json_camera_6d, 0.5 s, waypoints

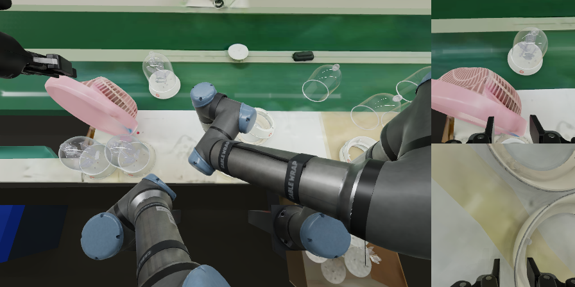R 20 12 766, 18 50 85, 68 56 -47, 32. L -362 -169 421, 1 -16 99, 100 2 -1, 40. Camera 758, 1 -33 -94
{"right": {"position": [0.020, 0.012, 0.766], "rotation": [0.709, -0.664, 0.236, 0.681, 0.559, -0.474], "gripper": 0.032}, "left": {"position": [-0.362, -0.169, 0.421], "rotation": [0.016, -0.987, -0.158, 1.000, 0.018, -0.012], "gripper": 0.040}}

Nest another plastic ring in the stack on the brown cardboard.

{"right": {"position": [0.021, 0.014, 0.767], "rotation": [0.711, -0.662, 0.238, 0.680, 0.559, -0.474], "gripper": 0.028}, "left": {"position": [-0.362, -0.169, 0.421], "rotation": [0.016, -0.987, -0.158, 1.000, 0.018, -0.012], "gripper": 0.040}}
